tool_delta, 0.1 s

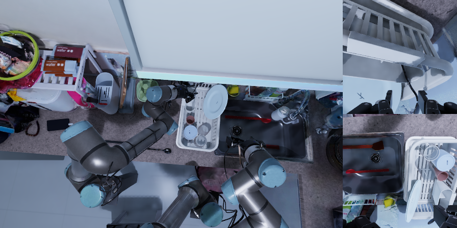R 308 858 103, 4 89 46, -99 -2 12, 88. L 134 1064 406, 73 61 31, -34 -7 94, 45. Camera 1472, 0 97 24, 100 0 0

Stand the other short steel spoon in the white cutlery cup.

L501500479500500500499
